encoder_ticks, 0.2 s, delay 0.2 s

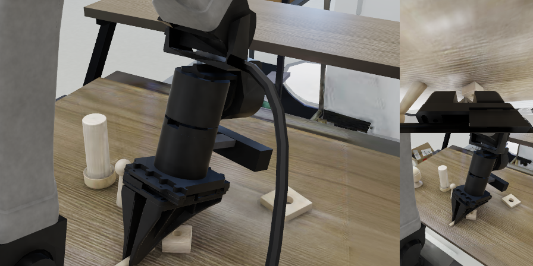R joints -6 104 54 -59 -2 7, 165 -6 13, -33 8 -94, -23 -97 0, 6. Camera -161 -277 402, 74 44 -51, 51 -86 0
1978,3231,2657,1377,2021,2125,6

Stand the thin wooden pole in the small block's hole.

1952,3098,2734,1249,2048,2117,0
